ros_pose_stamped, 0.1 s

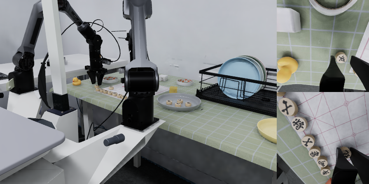R 325 -55 18, 0 0 -100, 84 -54 0, 24. L 338 210 29, 0 0 -100, -4 -100 0, 37. Camera -567 -676 372, 79 54 -30, 57 -82 0
right_pose: {position: {x: 0.3255, y: -0.0555, z: 0.0182}, orientation: {x: -0.876, y: -0.482, z: 0.001, w: 0.001}}
right_gripper: {position: 0.0235}
left_pose: {position: {x: 0.3379, y: 0.2097, z: 0.0287}, orientation: {x: -1.000, y: 0.022, z: -0.001, w: 0.001}}
left_gripper: {position: 0.0374}

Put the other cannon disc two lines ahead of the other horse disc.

right_gripper: {position: 0.0126}
left_pose: {position: {x: 0.3377, y: 0.2096, z: 0.0178}, orientation: {x: -1.000, y: 0.022, z: -0.001, w: 0.001}}
left_gripper: {position: 0.0422}
